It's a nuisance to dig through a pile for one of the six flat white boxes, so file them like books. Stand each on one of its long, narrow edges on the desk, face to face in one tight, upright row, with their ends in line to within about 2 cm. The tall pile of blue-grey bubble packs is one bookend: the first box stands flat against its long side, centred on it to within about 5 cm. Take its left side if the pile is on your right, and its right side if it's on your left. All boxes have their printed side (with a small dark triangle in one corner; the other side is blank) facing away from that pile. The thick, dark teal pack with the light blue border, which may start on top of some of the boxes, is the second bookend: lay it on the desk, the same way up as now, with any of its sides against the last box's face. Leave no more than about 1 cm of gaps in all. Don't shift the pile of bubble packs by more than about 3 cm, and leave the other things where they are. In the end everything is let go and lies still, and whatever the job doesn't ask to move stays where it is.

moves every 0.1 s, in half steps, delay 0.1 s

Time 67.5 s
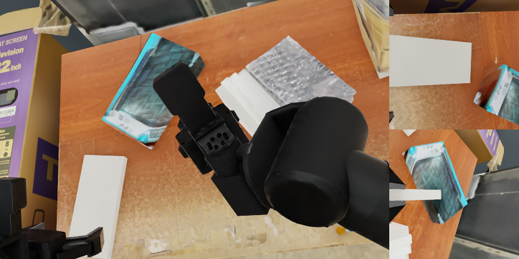C564 R456656316458567561583502555015e551621244 L399672276508589544599497489107e323594216

R547526478502494470490e507496497 L498510491
R523512488501496484490
R505502495
L496502499
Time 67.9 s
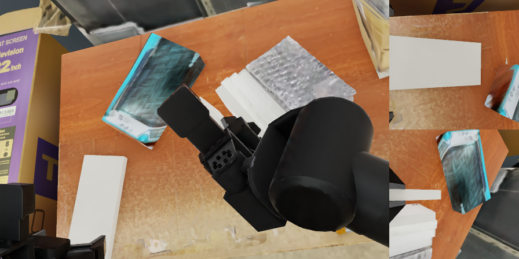C564 R464661312469574560580486559015e553619244 L399674274505591542599500489107e324597216

L496502499
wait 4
R507506505 L500522512
R512514510 L502542523
R518522512 L503550517500500498494
R517524507 L503550507500500498494
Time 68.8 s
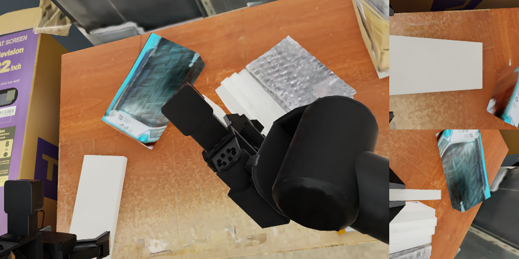C564 R466662313468573561580486559015e554618244 L398679277505591542599500488106e326600216

R512516502 L503532496500500500495
R504508499 L503512494
R502504500500502500514 L503500496498500500468
R502504500500502500507 L502500498498500500468
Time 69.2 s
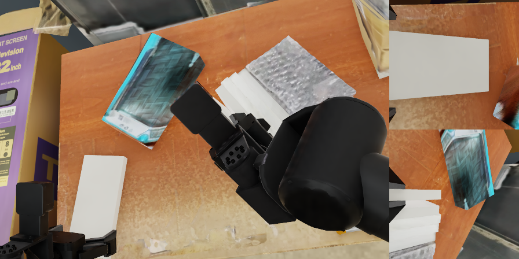C564 R467664314469573561580486559016e556617243 L398685277504591542599501488097e327603216

R500504498 L502500500500500498477
R500504498 L502498502502500498487
R502484500 L500500500500498500487
R504464503 L502500498500500500487
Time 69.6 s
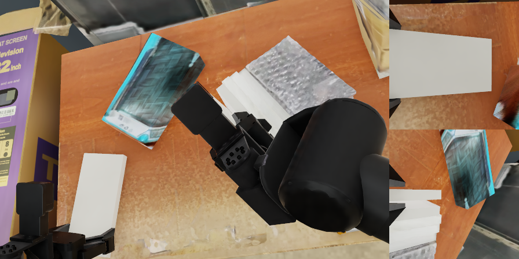C564 R468664314469573560580486558022e556617244 L398685277505591542599500488084e327602216

R487436516504492499500 L502474498
R471424523509484498500 L501452496
R467434514519470496500 L504416503498504498490
R470454498526458491500e520468524 L509392508499508494490
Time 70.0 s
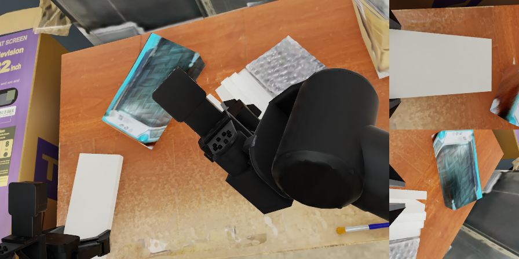C564 R464653316465572560574482565022e555616249 L399678275506591540599499488084e326599217

R477470483525454486505e531456518 L525410539499524484490
R475470481523454488505 L540440555492538476490
R477470481523454488506 L537456572492538476490
R477470483525454488500 L539462575493538474490
